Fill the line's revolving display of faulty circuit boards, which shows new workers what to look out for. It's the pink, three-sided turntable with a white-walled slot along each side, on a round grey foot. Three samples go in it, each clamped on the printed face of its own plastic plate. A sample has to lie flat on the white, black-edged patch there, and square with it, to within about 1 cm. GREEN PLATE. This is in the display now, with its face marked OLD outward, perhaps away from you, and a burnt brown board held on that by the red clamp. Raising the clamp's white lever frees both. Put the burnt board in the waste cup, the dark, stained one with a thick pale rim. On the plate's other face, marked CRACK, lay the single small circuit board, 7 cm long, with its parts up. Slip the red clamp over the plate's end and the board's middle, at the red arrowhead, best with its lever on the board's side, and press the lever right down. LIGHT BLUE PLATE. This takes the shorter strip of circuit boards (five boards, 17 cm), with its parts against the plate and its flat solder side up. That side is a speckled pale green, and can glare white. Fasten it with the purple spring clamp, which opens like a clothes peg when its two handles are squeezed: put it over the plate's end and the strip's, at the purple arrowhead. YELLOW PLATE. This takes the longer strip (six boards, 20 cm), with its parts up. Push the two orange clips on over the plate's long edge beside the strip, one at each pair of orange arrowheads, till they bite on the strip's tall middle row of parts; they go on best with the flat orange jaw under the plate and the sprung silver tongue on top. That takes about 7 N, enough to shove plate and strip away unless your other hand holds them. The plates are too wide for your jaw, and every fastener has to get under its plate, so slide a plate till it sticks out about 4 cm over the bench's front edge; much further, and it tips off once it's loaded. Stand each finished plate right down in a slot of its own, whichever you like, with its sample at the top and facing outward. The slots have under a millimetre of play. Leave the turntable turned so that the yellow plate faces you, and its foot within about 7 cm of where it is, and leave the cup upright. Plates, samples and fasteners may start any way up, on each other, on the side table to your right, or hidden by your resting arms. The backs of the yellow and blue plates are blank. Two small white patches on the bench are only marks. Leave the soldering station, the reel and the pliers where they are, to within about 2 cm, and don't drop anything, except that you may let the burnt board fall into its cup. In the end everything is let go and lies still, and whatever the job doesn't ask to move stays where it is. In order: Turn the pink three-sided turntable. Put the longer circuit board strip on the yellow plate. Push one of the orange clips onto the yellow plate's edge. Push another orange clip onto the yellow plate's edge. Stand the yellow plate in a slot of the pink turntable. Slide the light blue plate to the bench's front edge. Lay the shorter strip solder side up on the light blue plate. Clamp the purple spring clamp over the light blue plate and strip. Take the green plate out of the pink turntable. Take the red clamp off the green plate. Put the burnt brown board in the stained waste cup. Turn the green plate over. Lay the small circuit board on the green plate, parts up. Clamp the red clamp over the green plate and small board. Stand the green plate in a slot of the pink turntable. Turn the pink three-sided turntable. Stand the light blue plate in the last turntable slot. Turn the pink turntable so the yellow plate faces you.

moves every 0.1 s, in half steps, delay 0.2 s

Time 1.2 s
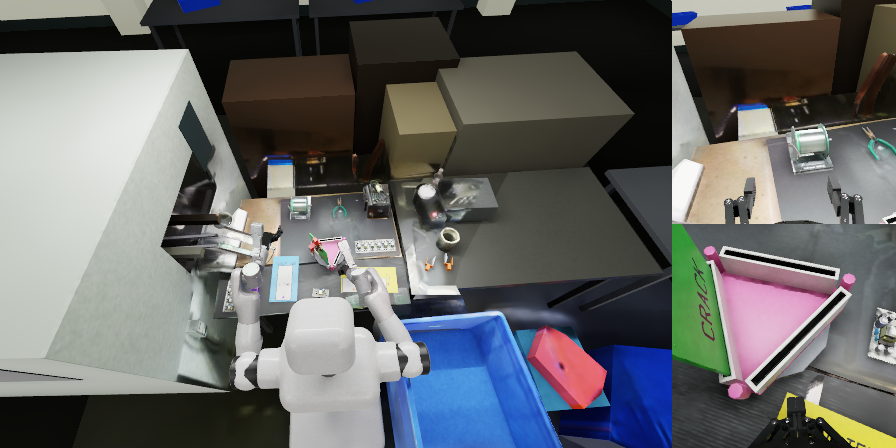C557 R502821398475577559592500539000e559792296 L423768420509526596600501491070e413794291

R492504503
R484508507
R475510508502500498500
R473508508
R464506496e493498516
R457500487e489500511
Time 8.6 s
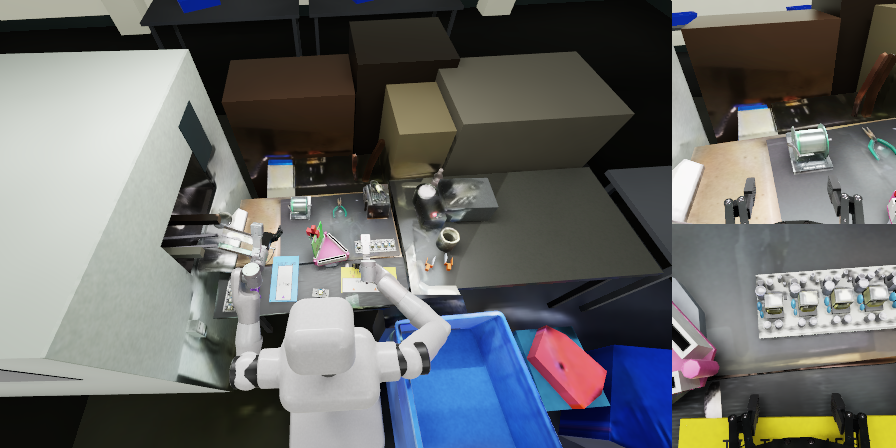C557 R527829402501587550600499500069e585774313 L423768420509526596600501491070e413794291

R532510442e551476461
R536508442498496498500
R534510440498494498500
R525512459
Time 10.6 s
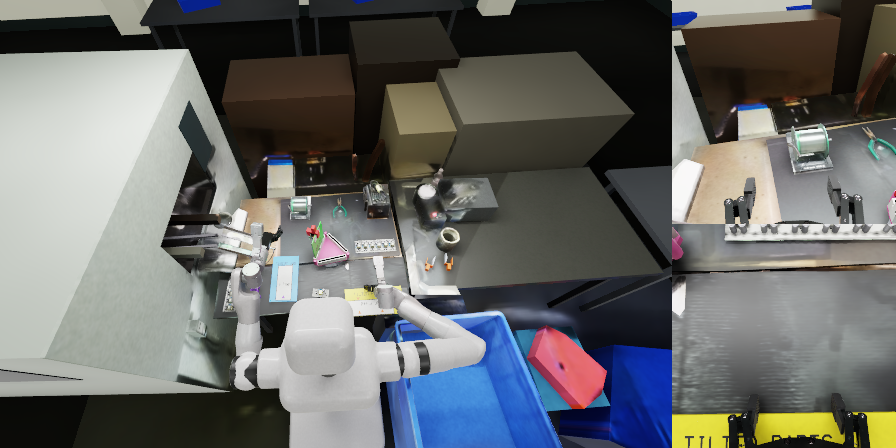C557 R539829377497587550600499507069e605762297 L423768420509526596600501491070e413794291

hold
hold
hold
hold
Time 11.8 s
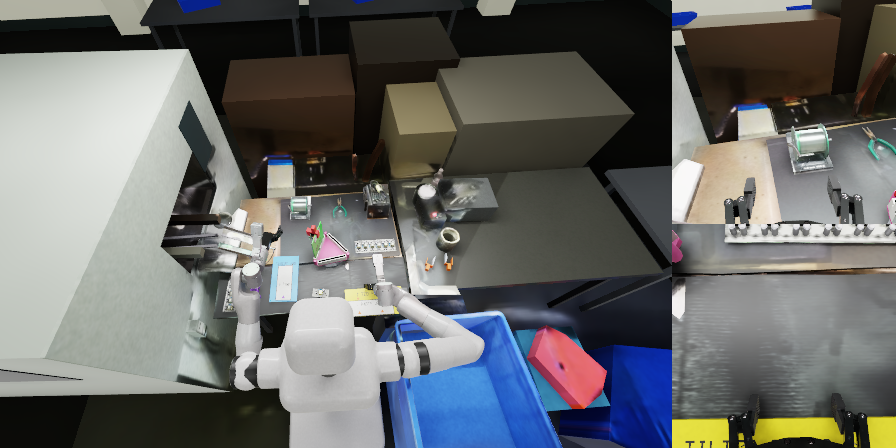C557 R539827379498588548600499507069e604763300 L423768420509526596600501491070e413794291

R510472593508500501500
R511484613506502500500
R507484617
R507484617506502502500
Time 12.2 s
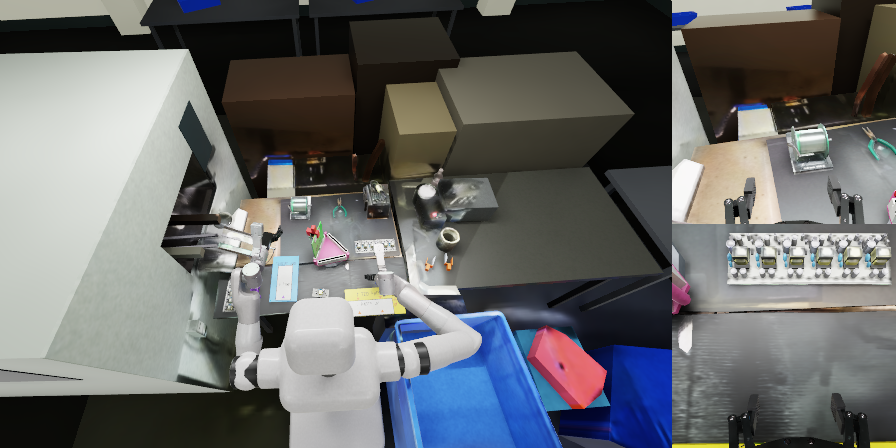C557 R541821392497587550600499507069e601763306 L423768420509526596600501491070e413794291

R507484617506502502500
R507486613
R507484613504502500500
R506484601
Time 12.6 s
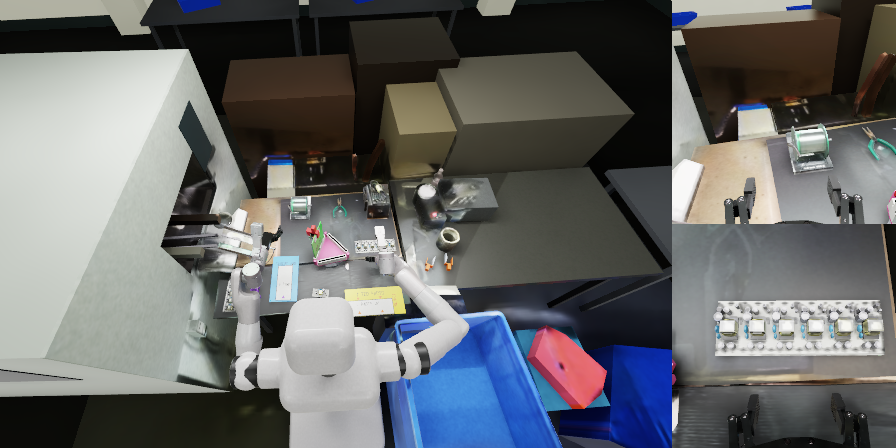C557 R543820414497586551600500507069e593765317 L423768420509526596600501491070e413794291

R503486586504502502500
R501490550
R501492520
R498496504
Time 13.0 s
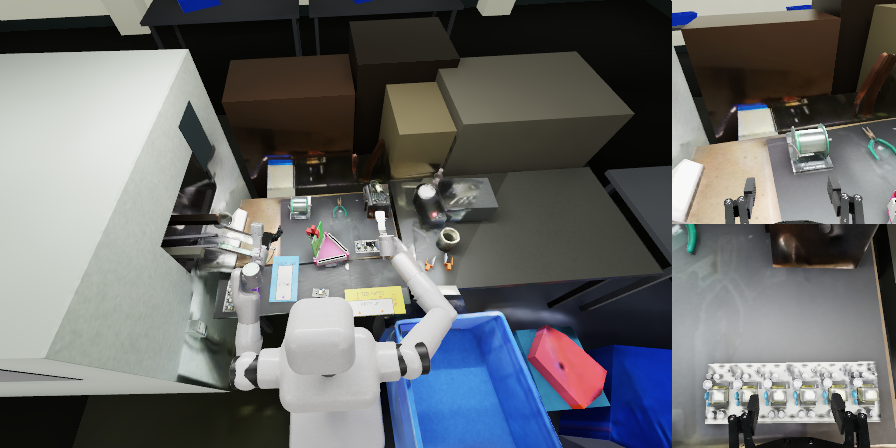C557 R544818429497585552600501505069e587764326 L423768420509526596600501491070e413794291

R498496502
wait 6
R500510524502500498500
R499520548
R497524548
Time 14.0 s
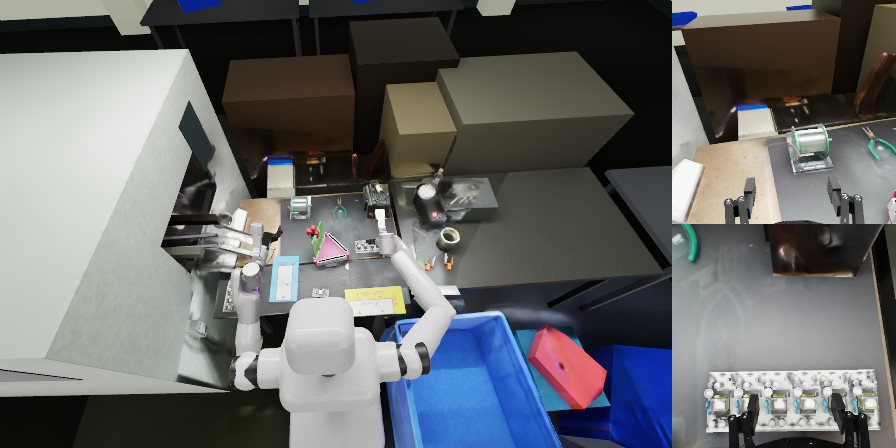C557 R544818432497584554600500506069e585763329 L423768420509526596600501491070e413794291

R497522542
R499522522
R499522508
R500524500
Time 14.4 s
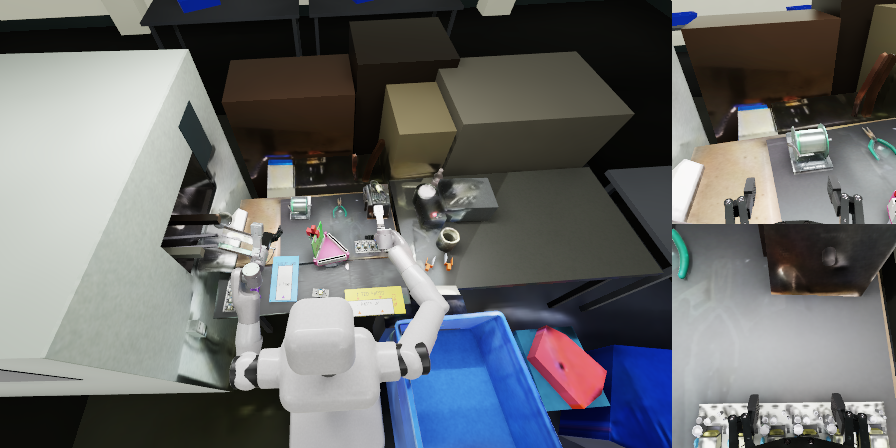C557 R543823439497584554600499506069e580762333 L423768420509526596600501491070e413794291

R500524498
R502518476498502500500
R505510452498506500500
R508504442500510500500
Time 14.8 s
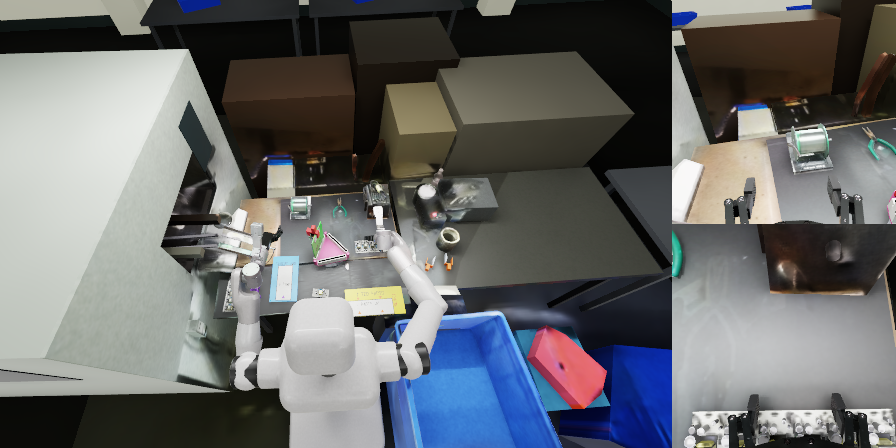C557 R543826438498584554600499505069e580763332 L423768420509526596600501491070e413794291

R508508438500512500500
R506510438498512502500
R504512438498512502500
R503514458496508500500
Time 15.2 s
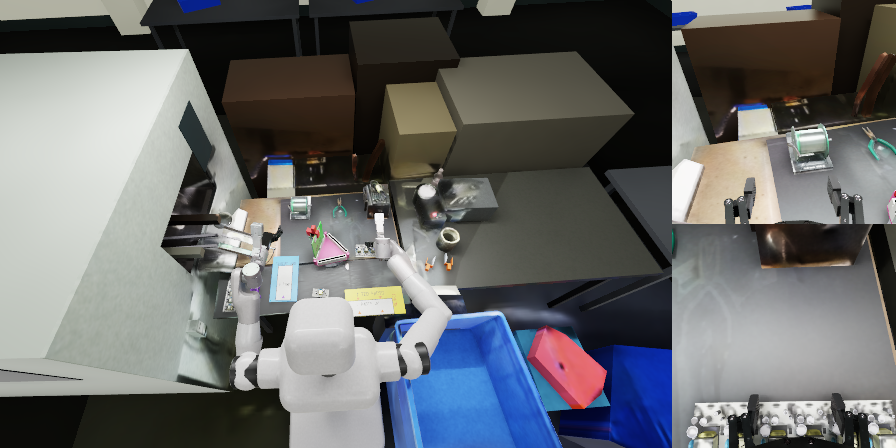C557 R544825428502584555600499497069e584767325 L423768420509526596600501491070e413794291

R501514460496506500500
R501514458496506500500
R501514458496506502500
R502514468
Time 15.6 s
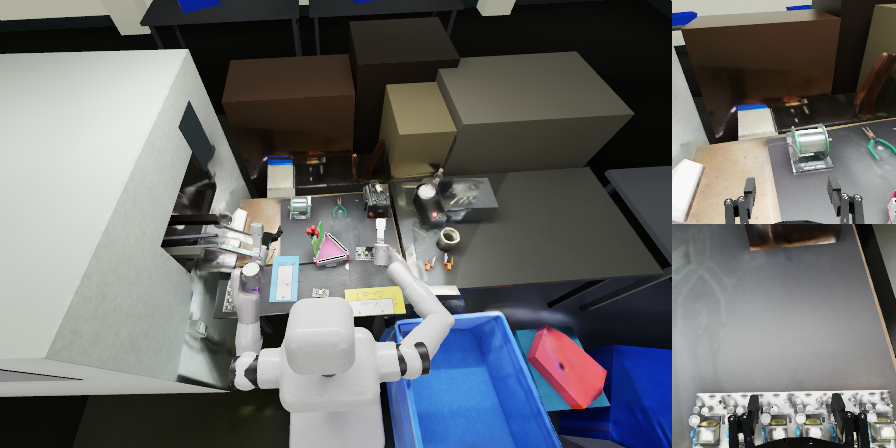C557 R544825421506583555600499491070e586769321 L423768420509526596600501491070e413794291

R502514472496504500500
R502514474
R500514474496502500500
R500514474496504502500
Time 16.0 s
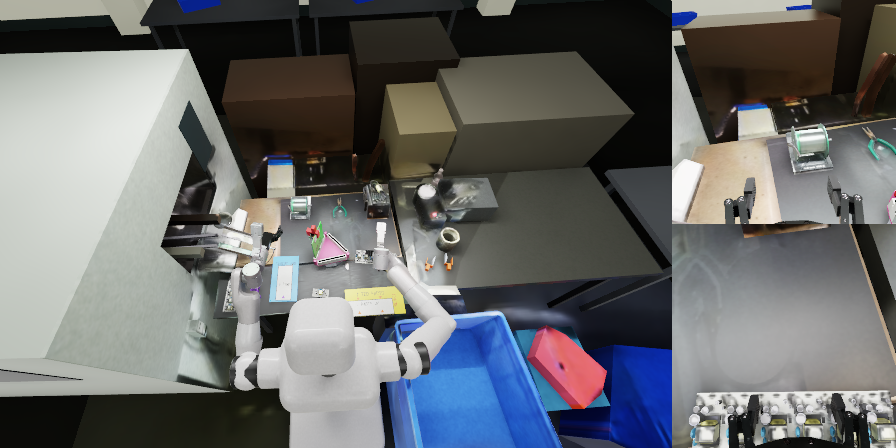C557 R544825417507584554599499488070e587770318 L423768420509526596600501491070e413794291

R502514474
R502514476498502500500
R501514480
R501514486
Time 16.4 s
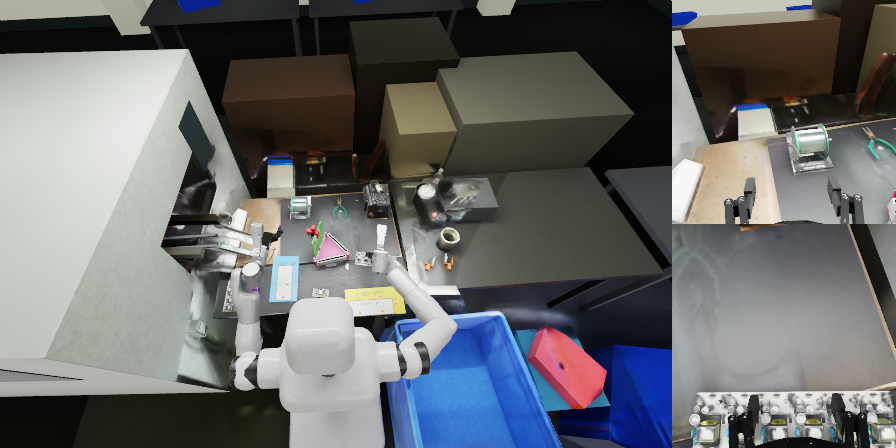C557 R544825415508583555599500486070e588771316 L423768420509526596600501491070e413794291

R503514488e506494502
R503514488e506494502
R503514490
R501514490
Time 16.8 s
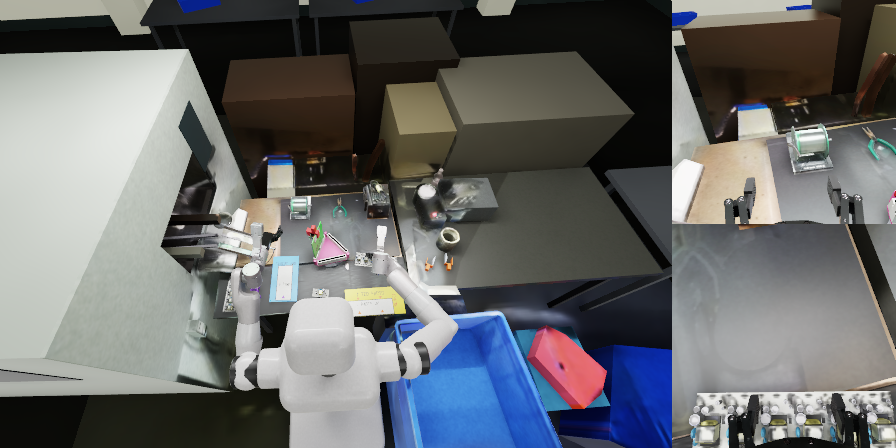C557 R544825414508583555599500486070e588771316 L423768420509526596600501491070e413794291

R501514490
R503514490
R503514490
R502506498
R504498506
R504472506
R502444502
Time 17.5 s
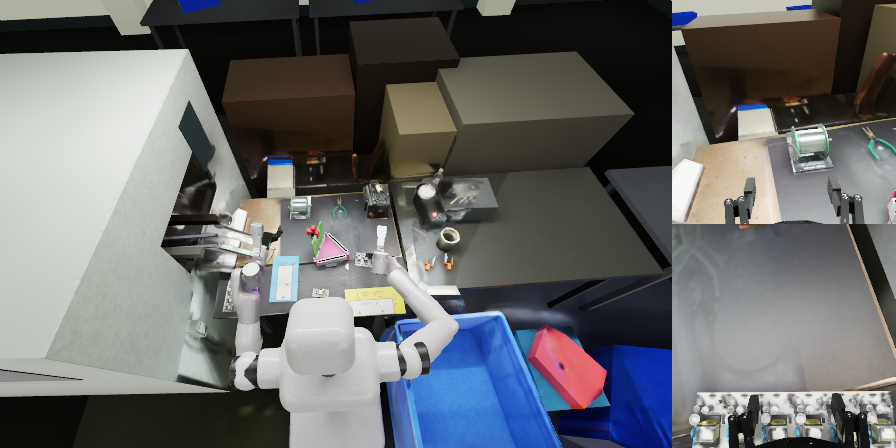C557 R544825414508584554599499486070e589770317 L423768420509526596600501491070e413794291

R500454500496478500500
R504480496490454497500
R514496493488450495500
R518496495490454495500
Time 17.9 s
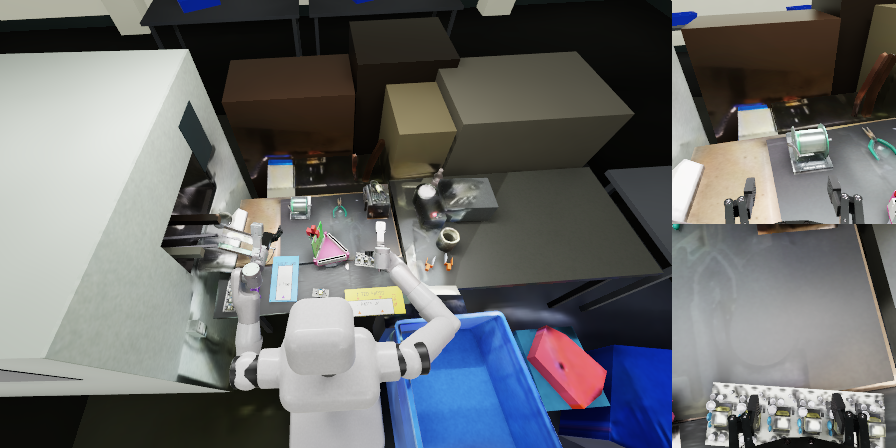C557 R542818413499586550600499504070e592766318 L423768420509526596600501491070e413794291

R514496495492460498500e538444508
R514496495494466498500e535440510
R518494499498468496500
R516494499498470498500
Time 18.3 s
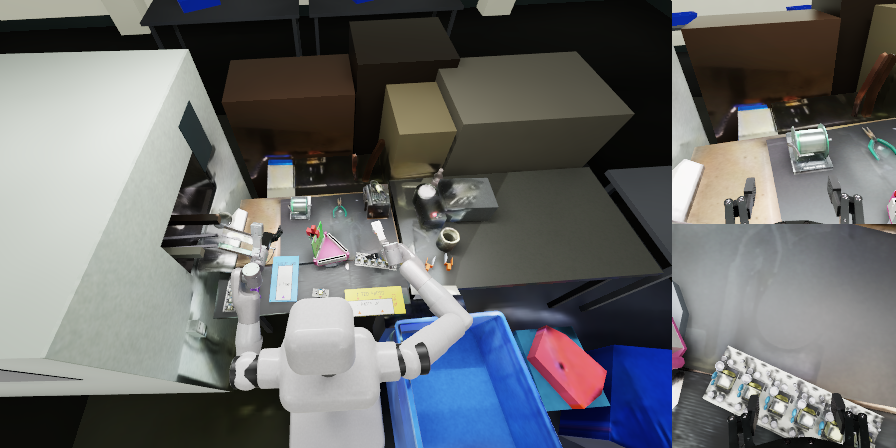C557 R542819411485589542594500535070e598757319 L423768420509526596600501491070e413794291

R512498497498470498500
R512498497498470498500
R510496497500468500500e517446511
R512494499500468502500e513446511
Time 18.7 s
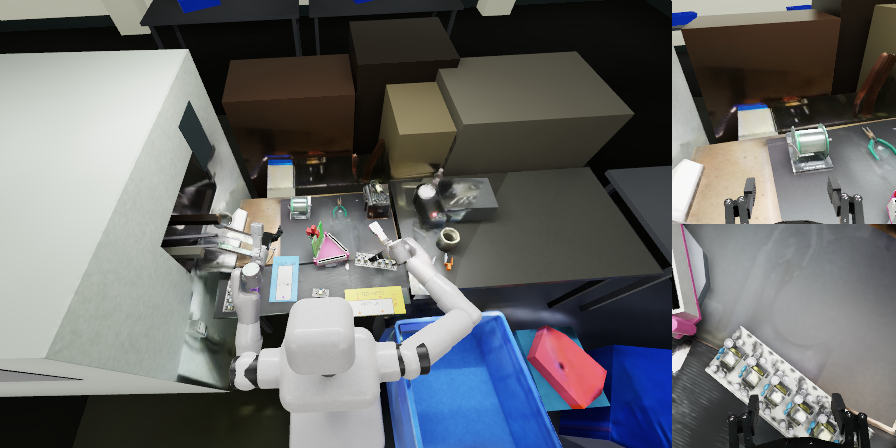C557 R542818410476590536583500556070e602748321 L423768420509526596600501491070e413794291

R516492501502464500500
R514492501502460502500
R510494497502452504500
R512494497504448506500
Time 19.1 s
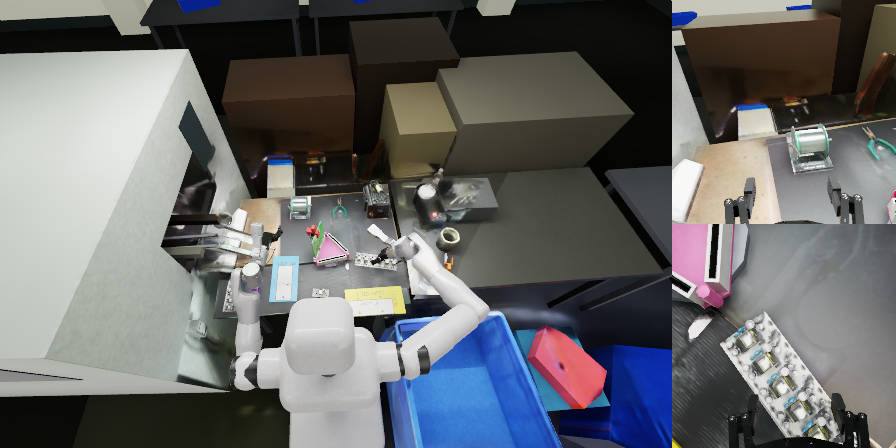C557 R542818408464589528563501578070e604740323 L423768420509526596600501491070e413794291

R512494495506448506500
R508498495507450508500
R504498496505460508500
R506500496504468506500
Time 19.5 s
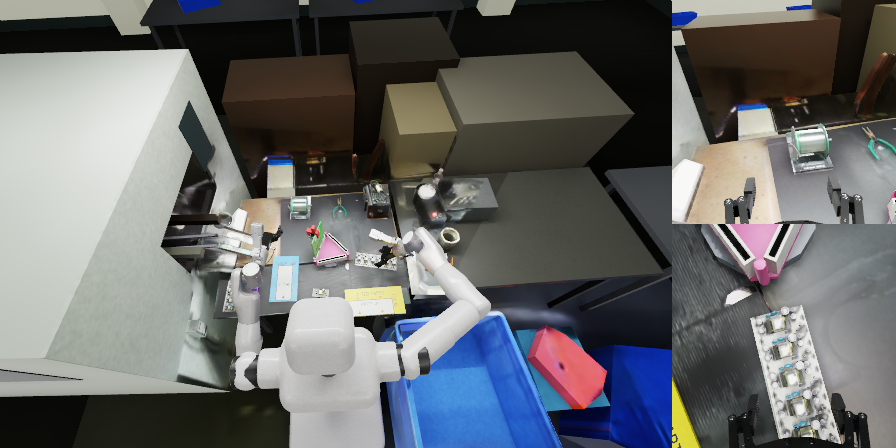C557 R543817406451586514528500596070e603737325 L423768420509526596600501491070e413794291

R502500500504482504500
R502502502
hold
hold
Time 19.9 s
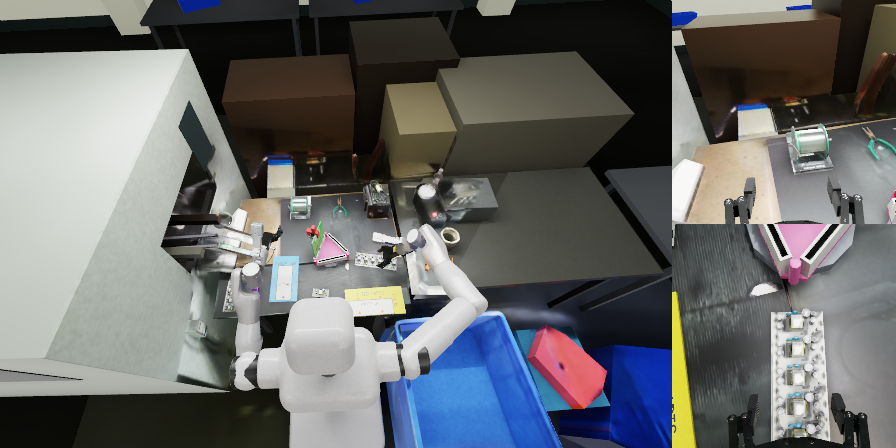C557 R544817405446584509514499599070e601737328 L423768420509526596600501491070e413794291

hold
R498516506498502502500
R493528512
R489530511
R492522507
R496518504498500502500
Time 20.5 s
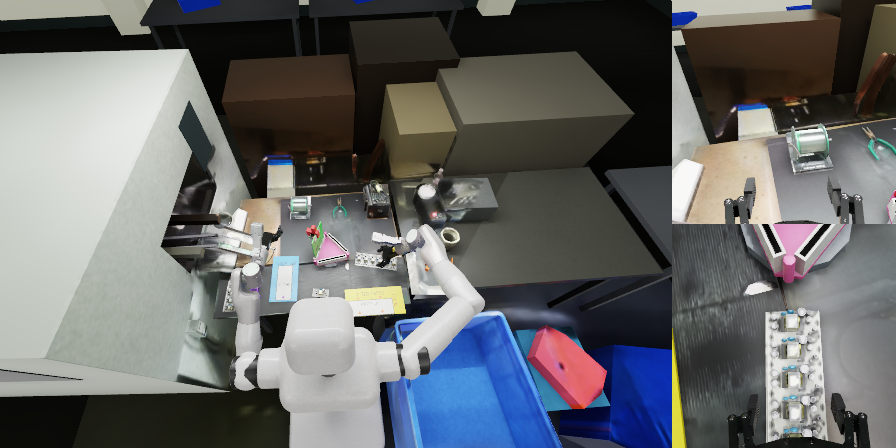C557 R543821407446584509515499599070e599739329 L423768420509526596600501491070e413794291

R498518500
R498518498
R498516498
R500514500
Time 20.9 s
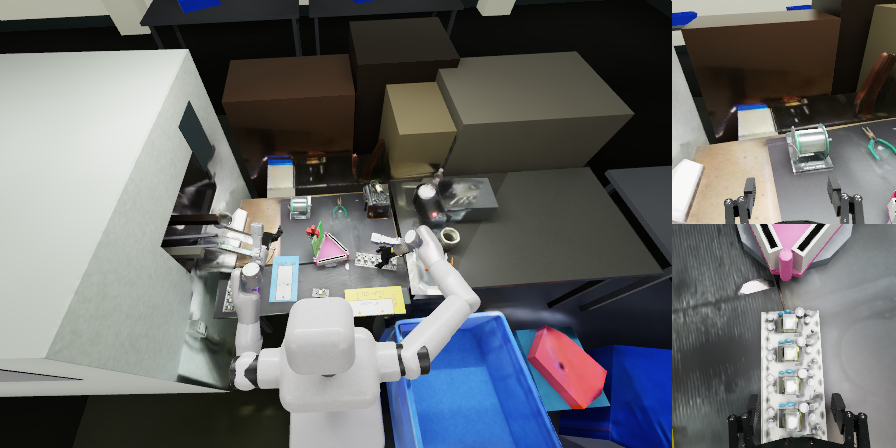C557 R542824408445583508515500599070e598741331 L423768420509526596600501491070e413794291

R500514500
R500512500
R500506498500500500460
R500502500500500500460
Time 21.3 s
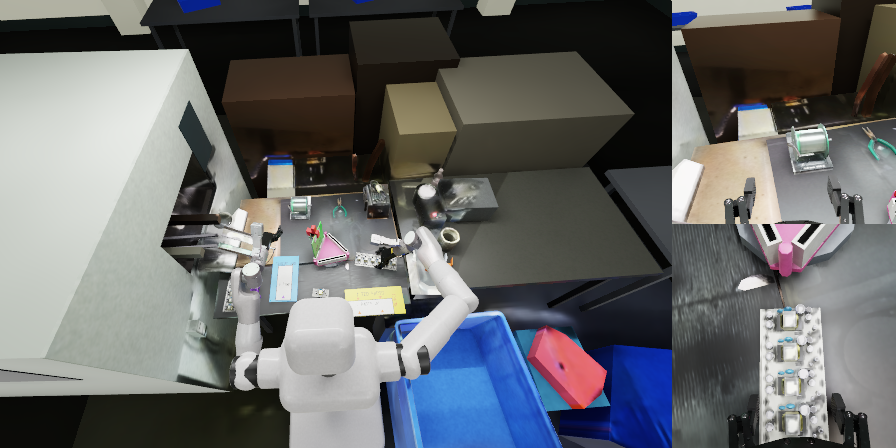C557 R542826408445583508515500599070e597741331 L423768420509526596600501491070e413794291

R500502500500500500460
R500502500500500500460
R500500500500500500460
R500500500500500500460
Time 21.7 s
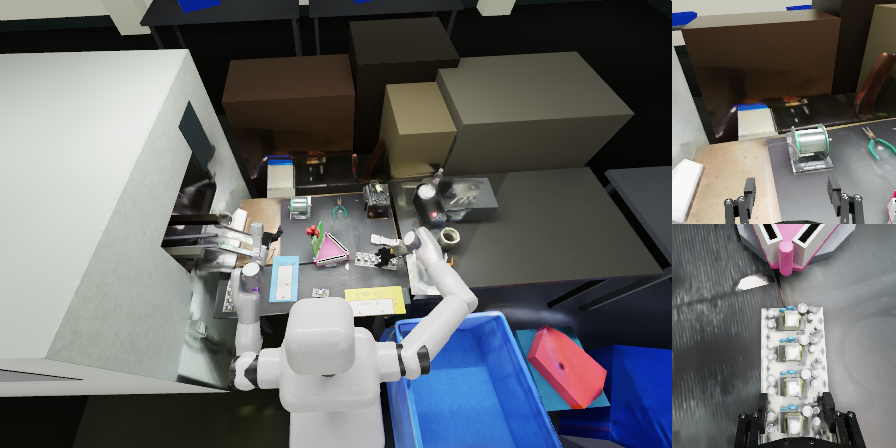C557 R542827408445583508515500599052e597742331 L423768420509526596600501491070e413794291

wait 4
R500466500
R500430500
R493440455502494500490
R484470411504490502490
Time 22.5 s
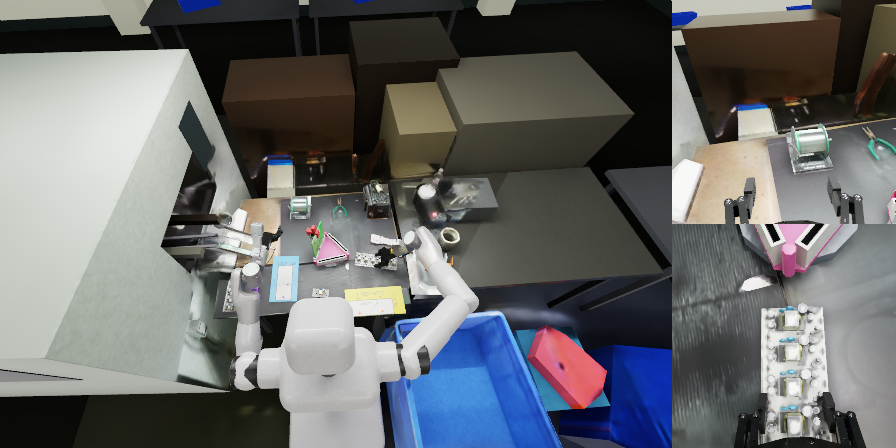C557 R542824407446584507515501599052e598741330 L423768420509526596600501491070e413794291

R482496377500486500490
R484502373498486500490
R482500375498486500490
R484500375498488500490
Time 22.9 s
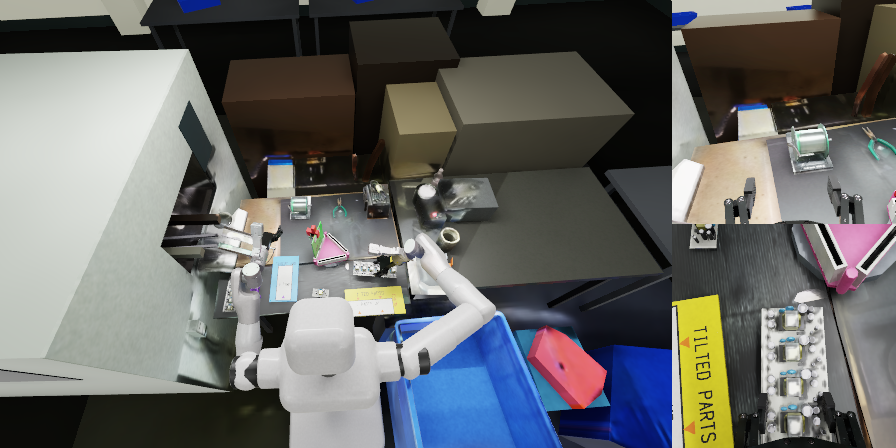C557 R538818387445583504506499600052e608735318 L423768420509526596600501491070e413794291

R482500375500486500490
R482500375500486500490
R483498389498488500490
R486498403498490500490
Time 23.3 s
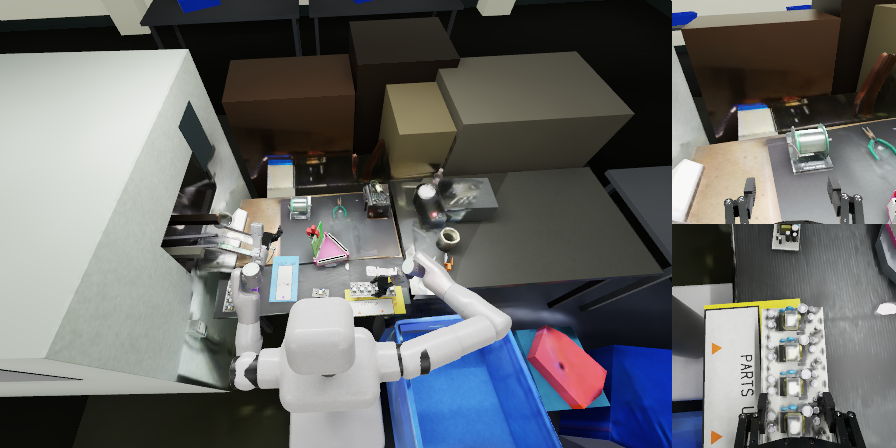C557 R534819363445583499497499600052e614731307 L423768420509526596600501491070e413794291

R493500447
R499500480
hold
hold
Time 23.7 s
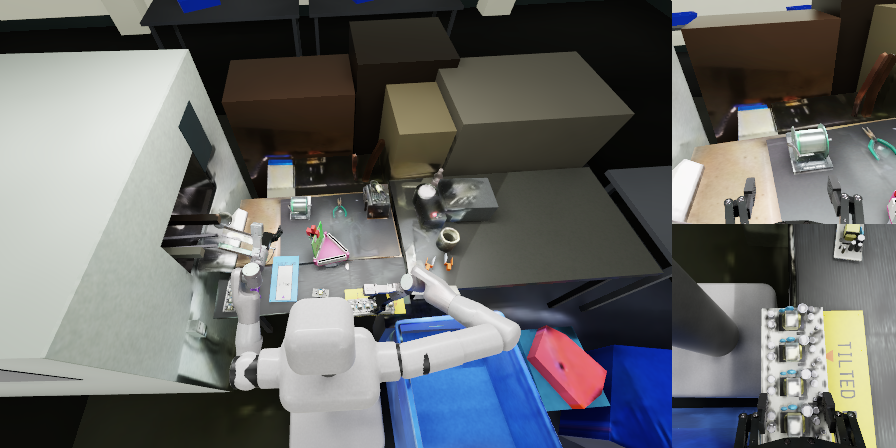C557 R532819351445584496492500600052e616728301 L423768420509526596600501491070e413794291

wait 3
R500510500
R500518500500502502490
R500524498
R500520498
R498516498
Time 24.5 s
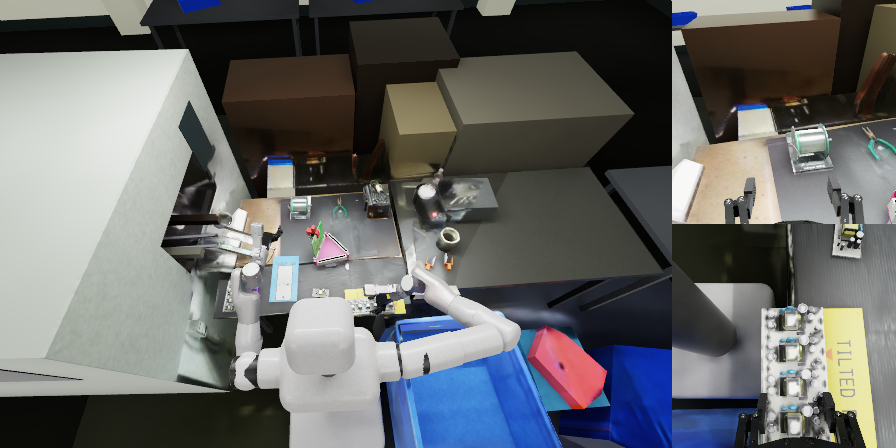C557 R532821351444583497493499600052e616729301 L423768420509526596600501491070e413794291

R498516500
R498516498
R500516498
R500514498
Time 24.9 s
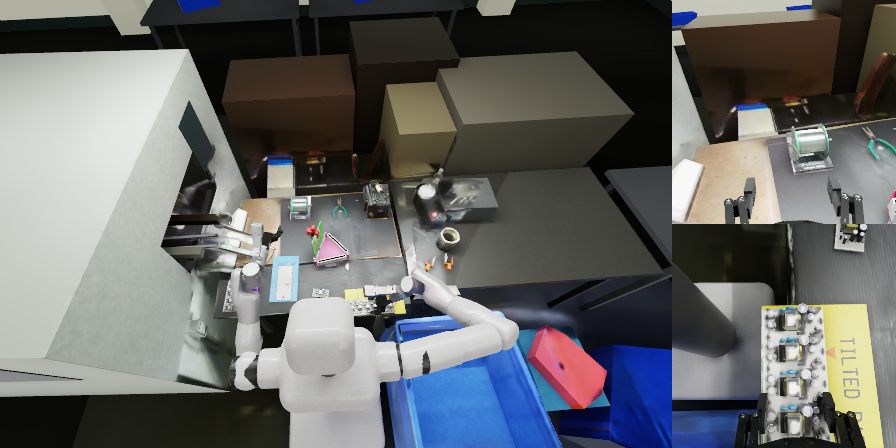C557 R532824351444583497493500600052e616730302 L423768420509526596600501491070e413794291

R498508500500502500518
R498504500500502500518
R498502498498500500516
R500502498498500500505
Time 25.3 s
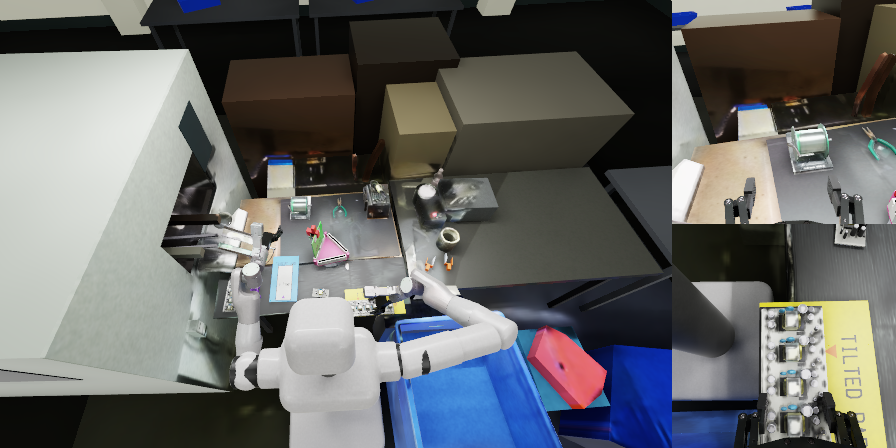C557 R532825351444583497494499600065e615731303 L423768420509526596600501491070e413794291

hold
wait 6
R500488498
R500474498
R500450502
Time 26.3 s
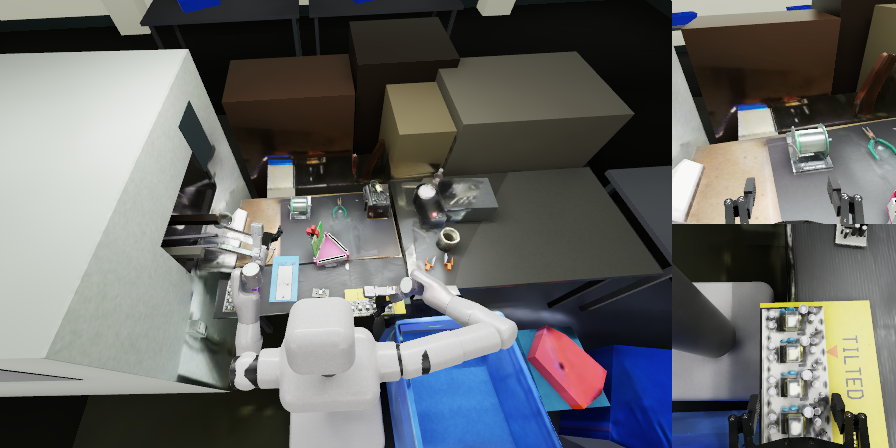C557 R532825350444583496494501600069e616730302 L423768420509526596600501491070e413794291

R500434506
R528456526502522494473
R555484544501546486473
R571498545499556484481
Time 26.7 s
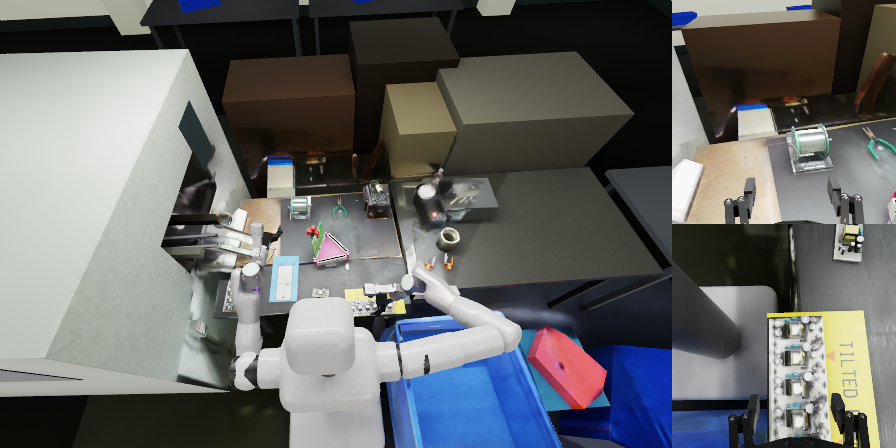C557 R533816352445584499500501600062e617727299 L423768420509526596600501491070e413794291

R567496542499554486500
R569498542501554488500
R569498542503554490500
R570498540503556490500
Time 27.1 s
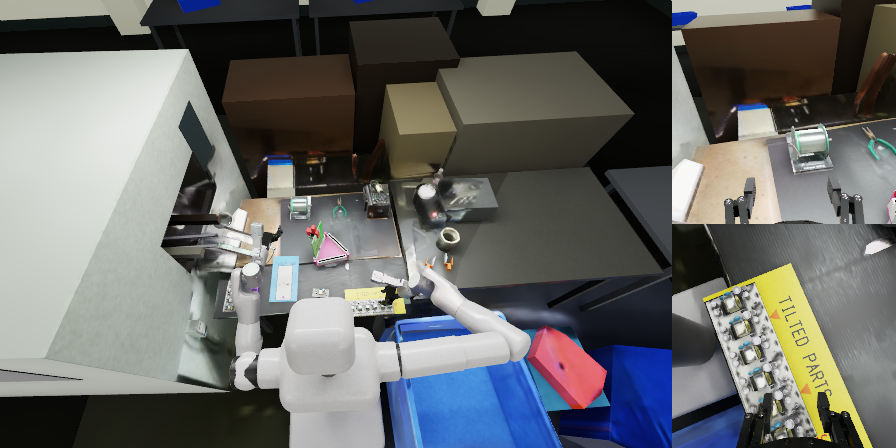C557 R547816361458589518540500592043e618723293 L423768420509526596600501491070e413794291

R570498540502556492500
R568498540504554494500
R569498542506556494500
R570498540508556497500
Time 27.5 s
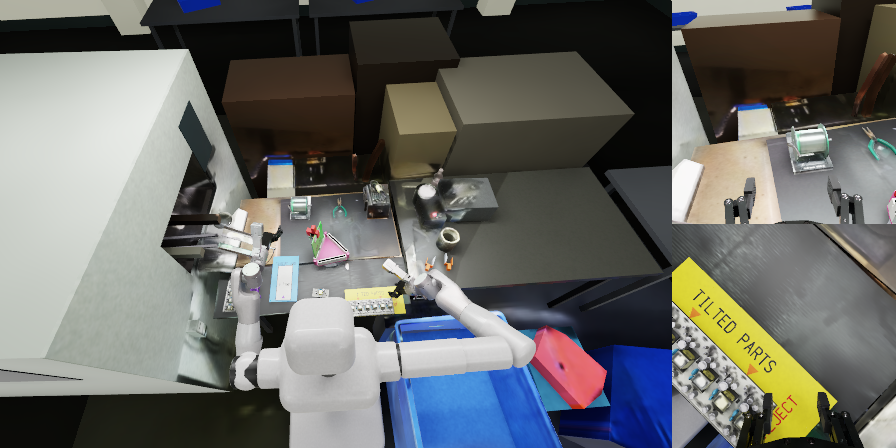C557 R561817370473590534573496568043e618721290 L423768420509526596600501491070e413794291

R570498540510554497500
R572500539512554499500
R570502540512554501500
R570502538514554501500
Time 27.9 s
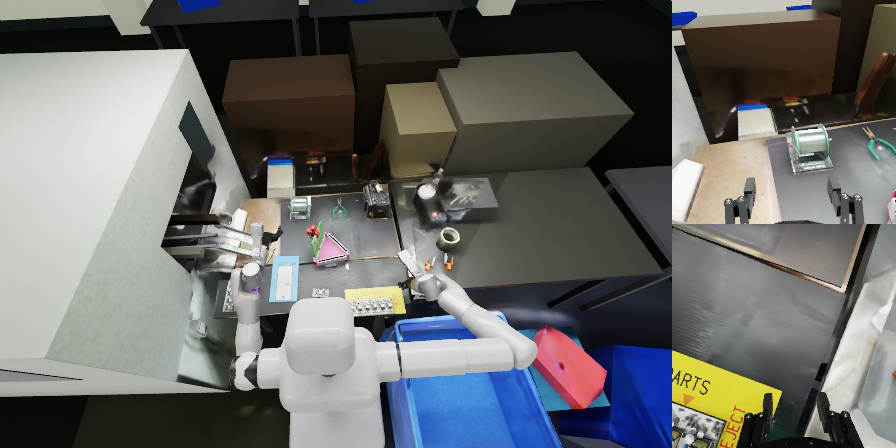C557 R575816379491587548594491533043e618721289 L423768420509526596600501491070e413794291

R566502540516554501500
R564502538518552503500
R564502540520552505500
R558504536518546505500
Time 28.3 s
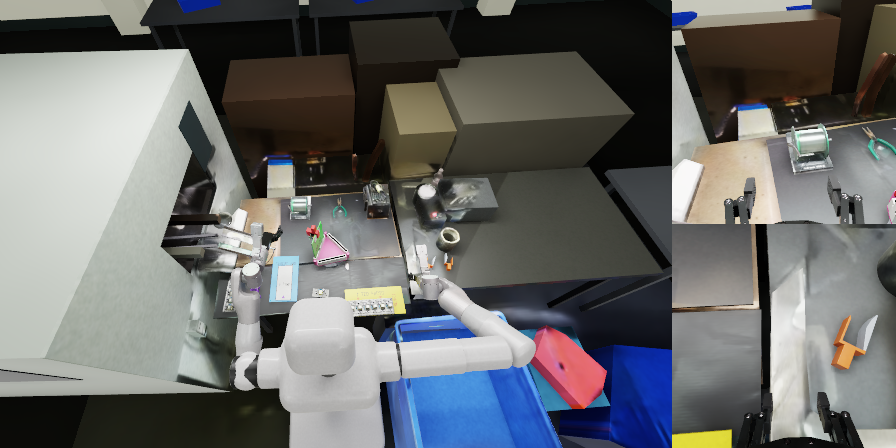C557 R589816388511581558599492493043e618722291 L423768420509526596600501491070e413794291

R550504531518540505500
R542502527516534503500
R537504522514530503500
R517502513508516502500
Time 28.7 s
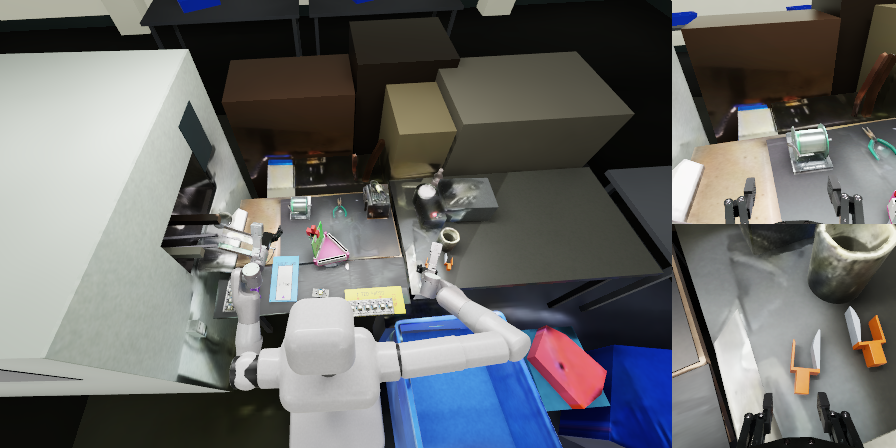C557 R599816394525575562594497465043e618725295 L423768420509526596600501491070e413794291

R504502504
hold
hold
R504516506
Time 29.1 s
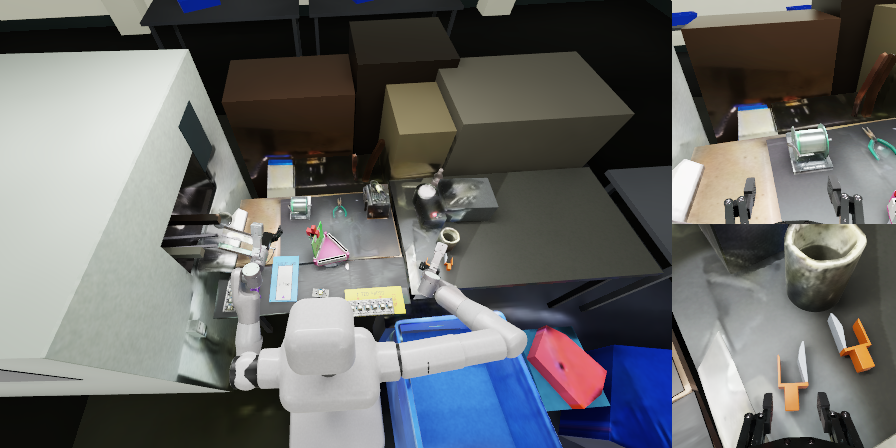C557 R603816396530572562590500456043e617727297 L423768420509526596600501491070e413794291

R503530508500498500500
R501536508
R502526504
R500520502
R500518502
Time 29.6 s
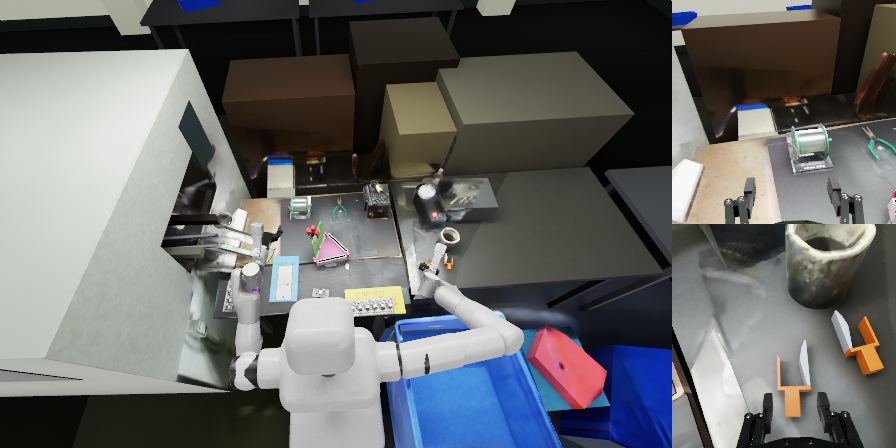C557 R603821397530572562590500456043e617729299 L423768420509526596600501491070e413794291

R500518502
R500516500
R500514500
R500514500
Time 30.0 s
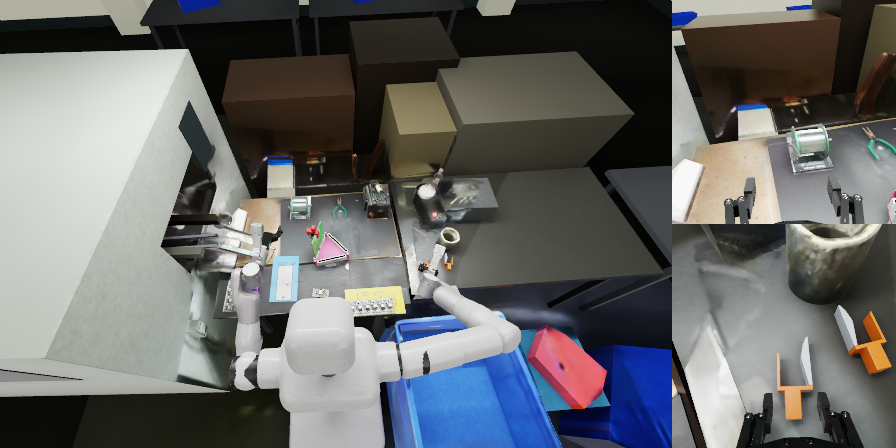C557 R603825398530572562590500456043e616730301 L423768420509526596600501491070e413794291

R500512502
R498506500500498498460
R498502500500498498460
R498500500500500500469
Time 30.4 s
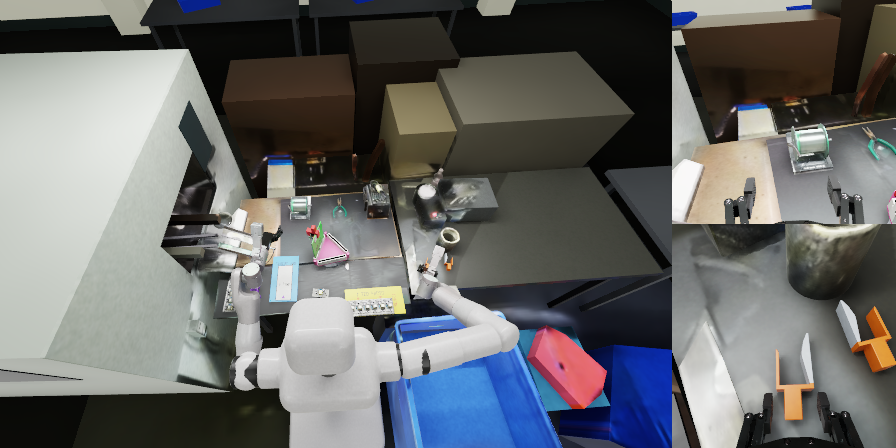C557 R604827398530572562590500457032e616731302 L423768420509526596600501491070e413794291

R498500500500500500485
R498500500500500500485
R500500500500500500485
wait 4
R500466500 L519506479495518516478
R500430500 L537510458492534534478
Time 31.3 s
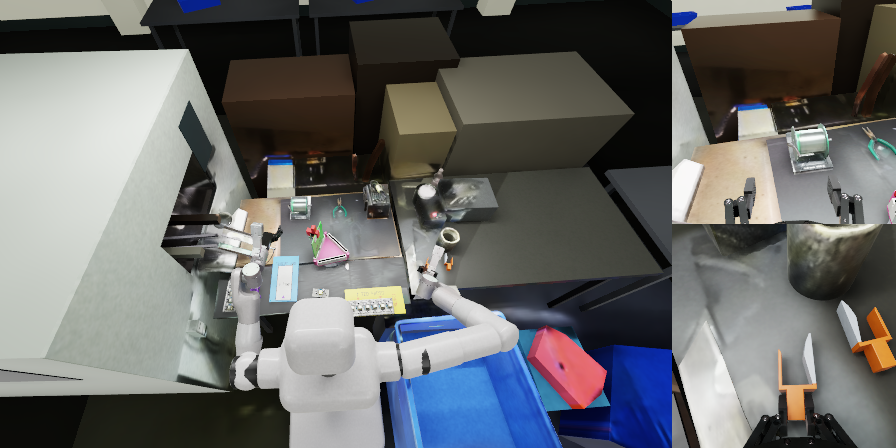C557 R603827398530572562590499457016e616730301 L423768420509526596600501491070e409793291

R458426495499484508490 L539512448493540542485
R413448483497468516490 L539516446494542540500
R392462471493462518490 L539516446496544540500
R394460471493462516490 L539516446500546538500
